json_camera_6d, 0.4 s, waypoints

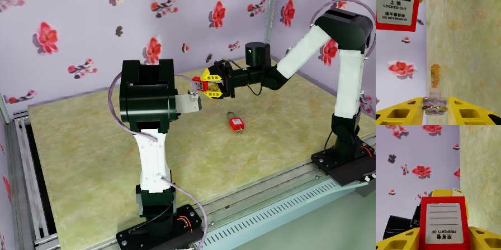R 53 -128 1072, -98 19 -7, 11 78 61, 38. L -43 -77 1059, 24 -23 94, 16 97 19, 20. Camera 693, 0 -81 -58
{"right": {"position": [0.053, -0.128, 1.072], "rotation": [-0.176, -0.591, 0.787, 0.110, 0.783, 0.612], "gripper": 0.038}, "left": {"position": [-0.043, -0.077, 1.059], "rotation": [0.957, -0.100, -0.271, 0.156, 0.969, 0.194], "gripper": 0.020}}

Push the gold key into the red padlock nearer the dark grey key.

{"right": {"position": [0.057, -0.137, 1.060], "rotation": [-0.213, -0.609, 0.764, 0.053, 0.774, 0.631], "gripper": 0.000}, "left": {"position": [-0.035, -0.135, 1.065], "rotation": [0.925, 0.148, -0.350, 0.061, 0.850, 0.522], "gripper": 0.000}}
